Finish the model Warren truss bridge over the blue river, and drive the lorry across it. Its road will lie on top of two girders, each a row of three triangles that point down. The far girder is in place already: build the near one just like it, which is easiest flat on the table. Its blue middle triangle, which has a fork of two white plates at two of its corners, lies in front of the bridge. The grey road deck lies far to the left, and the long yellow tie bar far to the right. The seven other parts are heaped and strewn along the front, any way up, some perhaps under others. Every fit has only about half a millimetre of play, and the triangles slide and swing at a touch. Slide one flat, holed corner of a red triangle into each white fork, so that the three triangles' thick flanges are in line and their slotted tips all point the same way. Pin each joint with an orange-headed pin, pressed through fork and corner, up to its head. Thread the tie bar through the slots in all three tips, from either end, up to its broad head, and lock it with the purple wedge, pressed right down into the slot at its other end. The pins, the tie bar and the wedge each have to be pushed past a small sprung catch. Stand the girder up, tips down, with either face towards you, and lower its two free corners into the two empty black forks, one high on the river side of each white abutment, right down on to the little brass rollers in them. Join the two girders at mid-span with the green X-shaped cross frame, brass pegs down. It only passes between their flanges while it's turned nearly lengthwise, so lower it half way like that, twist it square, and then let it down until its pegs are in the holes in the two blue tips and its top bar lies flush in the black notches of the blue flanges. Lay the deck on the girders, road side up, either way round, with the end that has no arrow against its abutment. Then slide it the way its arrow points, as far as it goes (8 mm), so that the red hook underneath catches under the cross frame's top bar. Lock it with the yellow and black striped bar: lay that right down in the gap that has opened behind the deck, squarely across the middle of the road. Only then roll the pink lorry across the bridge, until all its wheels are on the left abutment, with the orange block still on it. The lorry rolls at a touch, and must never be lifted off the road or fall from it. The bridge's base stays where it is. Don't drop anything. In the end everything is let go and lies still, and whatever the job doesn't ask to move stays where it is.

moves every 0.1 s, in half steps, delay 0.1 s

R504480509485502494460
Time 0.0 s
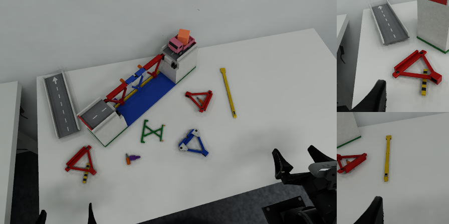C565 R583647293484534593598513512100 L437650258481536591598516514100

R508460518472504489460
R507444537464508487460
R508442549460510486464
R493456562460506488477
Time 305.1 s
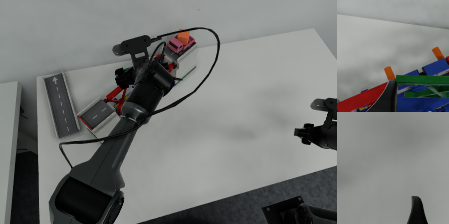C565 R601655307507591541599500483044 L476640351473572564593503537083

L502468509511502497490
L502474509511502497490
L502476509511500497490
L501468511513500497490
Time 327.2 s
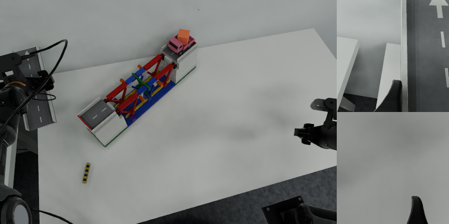C565 R601655307507591541599500483044 L401639344475565572595500532076

L586436517501532502490
L593440517501536502490
L587442515501532502490
L589444516501534502490
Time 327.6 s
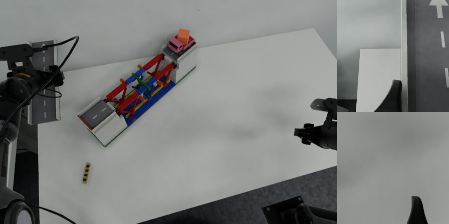C565 R601655307507591541599500483044 L412635346486567573599502517076

L591448516502536500490
L585452515502534500490
L589460516502534500490
L593466515500536502490
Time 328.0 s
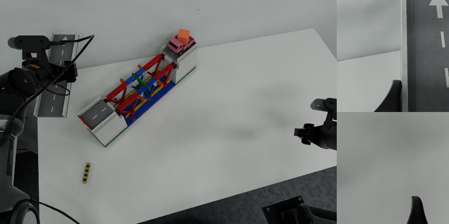C565 R601655307507591541599500483044 L424631349500568574600502499076

L587474515500532500490
L589480514498534500490
L593484515498536500490
L587484513498534500490
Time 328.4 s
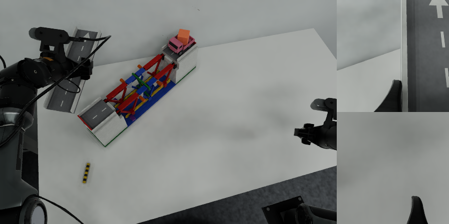C565 R601655307507591541599500483044 L437629352512569571598503481076

L590488512498534500490
L594492511498536500490
L588492509498532500490
L590496510498534500490
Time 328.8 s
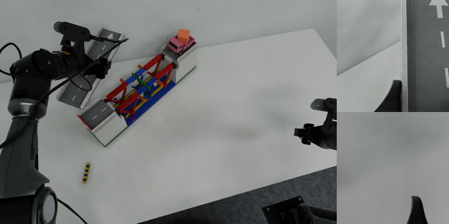C565 R601655307507591541599500483044 L450631354524572565593502463076

L592498510498536500490
L586498509498534500490
L589504507498534500490
L591510506499534498490
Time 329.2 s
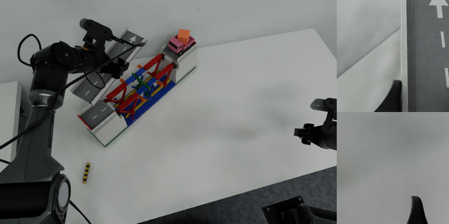C565 R601655307507591541599500483044 L463634357535574558585502447076

L583510504499532498490
L576518502499528498490
L565522502499524498490
L548510499500516498490
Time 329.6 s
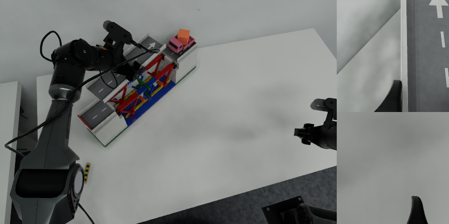C565 R601655307507591541599500483044 L474640358543575550576500435076

L533508498502512499490
L523506497503508497490
L519510497505506497490
L517512498505502497490
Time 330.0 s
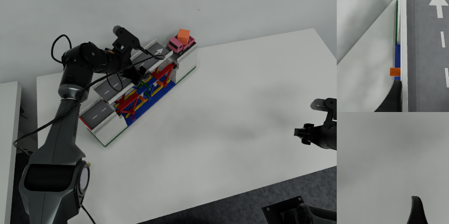C565 R601655307507591541599500483044 L477645358545576546572499431076

L516508500505502497490
L518496502505502495490
L518488502507502496490
L516490502505502495490
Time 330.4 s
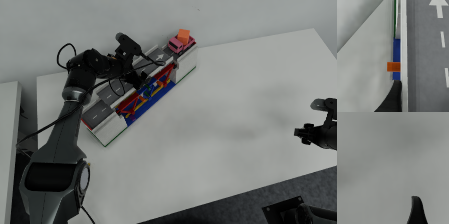C565 R601655307507591541599500483044 L478650358546576546572499430076

L516494502505502497490
L516494502505502497490
L516490502
L516488500
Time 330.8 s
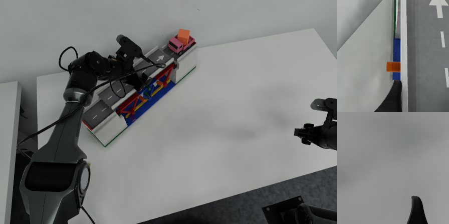C565 R601655307507591541599500483044 L478652358546576546572499430076

L515484499
L514482501
L514480501
L514480501
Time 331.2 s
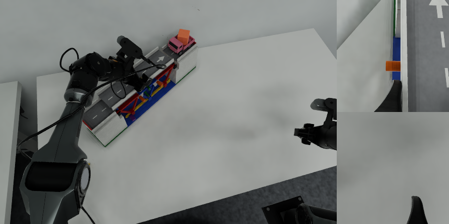C565 R601655307507591541599500483044 L478653358546576546571499430076

L514482501
L510482500
L506486501
L500488502
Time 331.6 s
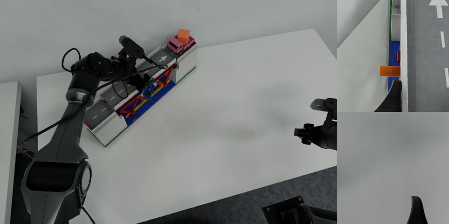C565 R601655307507591541599500483044 L480652357547575546571498430076

L498488501
L498490501
L498494501
hold
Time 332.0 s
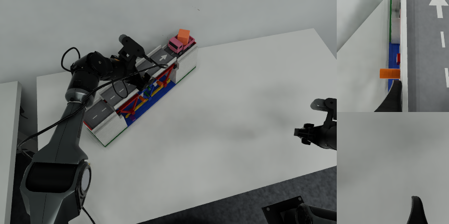C565 R601655307507591541599500483044 L480651358547575547571499430076

hold
hold
L500504500502498500490
L500506500505498503490
L496512499
